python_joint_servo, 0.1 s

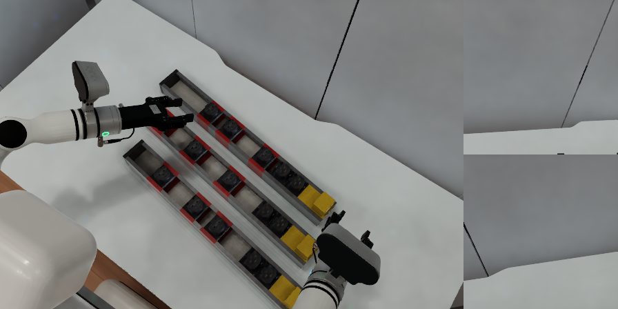R joints 42 64 8 114 -16 -62 -52, 439 -271 179, 80 1 -60, -8 -99 -12, 54. L joints 7 -123 88 100 -62 -44 34, 444 142 196, 79 -48 -39, -39 -87 30, 52. Camera 135 -207 990, 33 24 -91, 58 -81 0
right.servo_j([0.726, 1.118, 0.135, 1.996, -0.287, -1.083, -0.905])
right.gripper.move(0.054)
left.servo_j([0.119, -2.140, 1.530, 1.744, -1.082, -0.773, 0.591])
left.gripper.move(0.052)

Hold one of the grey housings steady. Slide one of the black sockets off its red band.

right.servo_j([0.857, 1.018, 0.125, 2.112, 0.036, -1.036, -0.987])
right.gripper.move(0.053)
left.servo_j([0.079, -2.203, 1.658, 1.938, -0.618, -0.986, 0.147])
left.gripper.move(0.051)
